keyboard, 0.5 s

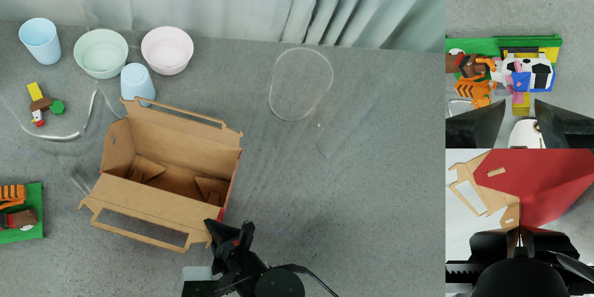R 37 668 158, -54 32 78, -10 89 -44, 3. L -428 719 169, -6 90 42, -98 1 -18, 36. Camera 853, 8 91 40, 100 -8 0

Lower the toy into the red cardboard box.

R> a4 f10 s15 k6 j2 x3 L> f1 x29
